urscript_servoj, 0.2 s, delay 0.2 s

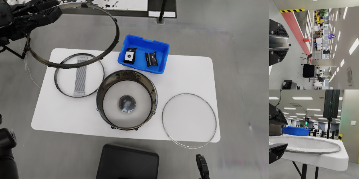R joints 43 -11 -35 -90 -82 40 53, 221 -382 50, 95 30 -5, -1 -13 -99, 42. L joints -53 49 -1 -87 45 43 -61, 598 303 558, 59 -81 -2, -81 -59 -3, 24. Camera 304 7 861, 28 5 -96, 19 -98 0
servoj([0.7522, -0.1883, -0.6036, -1.5789, -1.4290, 0.6961, 0.9320]) # right
rq_move(150) # right
servoj([-0.9229, 0.8637, -0.0223, -1.5102, 0.7840, 0.7563, -1.0567]) # left
rq_move(196) # left

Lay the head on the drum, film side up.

servoj([0.6309, -0.2213, -0.5247, -1.3335, -1.4284, 0.7074, 1.0383]) # right
rq_move(153) # right
rq_move(255) # left
